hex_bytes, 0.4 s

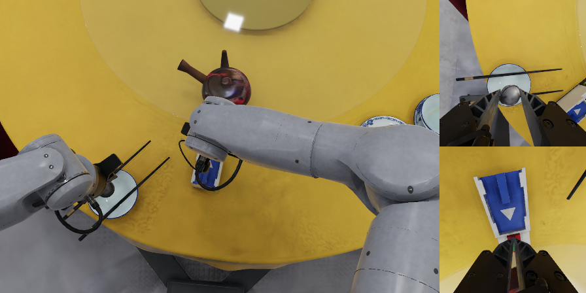R -16 880 296, -4 97 22, -92 -13 38, 0. L -247 834 183, -1 99 12, 76 -7 64, 34. Camera 940, 0 95 31, 100 0 0

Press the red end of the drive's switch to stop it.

8087F582D800800800FFF800800800800800800BA8
